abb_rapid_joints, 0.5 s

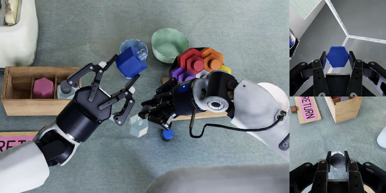R joints -35 -11 49 -82 55 -24 53, 406 31 104, 24 60 -76, 93 -36 0, 28. L joints -30 38 -72 -89 115 -29 -51, 398 97 286, 54 -67 51, 47 75 47, 54. Camera -24 178 845, 53 -17 -83, -11 -99 13
T_ROB_R: MoveAbsJ [-34.8,-10.5,48.9,-81.6,54.7,-24.1,53.5], vmax, fine, tool0;
T_ROB_R: g_MoveTo 28.0;
T_ROB_L: MoveAbsJ [-29.6,38.0,-71.7,-89.1,115.5,-29.2,-50.6], vmax, fine, tool0;
T_ROB_L: g_MoveTo 53.7;

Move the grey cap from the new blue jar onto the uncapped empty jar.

T_ROB_R: MoveAbsJ [-35.5,-10.6,52.0,-79.4,55.0,-23.0,50.2], vmax, fine, tool0;
T_ROB_R: g_MoveTo 0.0;
T_ROB_L: g_MoveTo 12.6;
